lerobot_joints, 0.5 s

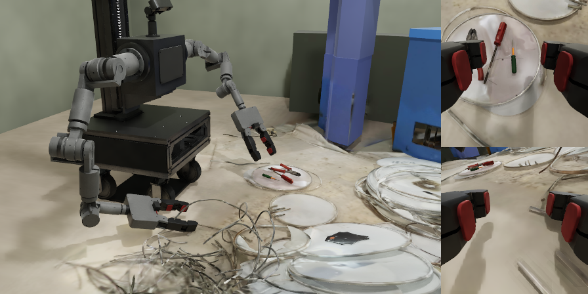R joints 98 -53 -26 42 -111 -76 4, 265 -231 40, 68 66 -32, 63 -75 -21, 106. L joints -93 -19 162 -123 22 36 -76, 467 360 146, 55 -28 -79, -49 -87 -3, 106. Camera 941 -1677 952, -32 88 -34, 94 34 0
{"right_j1.pos": 98.3, "right_j2.pos": -53.5, "right_j3.pos": -26.4, "right_j4.pos": 41.9, "right_j5.pos": -111.5, "right_j6.pos": -76.4, "right_j7.pos": 4.2, "right_grip.pos": 100, "left_j1.pos": -93.1, "left_j2.pos": -19.1, "left_j3.pos": 162.4, "left_j4.pos": -123.4, "left_j5.pos": 22.0, "left_j6.pos": 35.7, "left_j7.pos": -76.1, "left_grip.pos": 100}

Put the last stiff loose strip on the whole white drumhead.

{"right_j1.pos": 97.9, "right_j2.pos": -53.9, "right_j3.pos": -26.4, "right_j4.pos": 41.7, "right_j5.pos": -111.4, "right_j6.pos": -76.5, "right_j7.pos": 3.9, "right_grip.pos": 100, "left_j1.pos": -94.7, "left_j2.pos": -19.6, "left_j3.pos": 165.3, "left_j4.pos": -123.5, "left_j5.pos": 24.7, "left_j6.pos": 37.0, "left_j7.pos": -78.4, "left_grip.pos": 100}
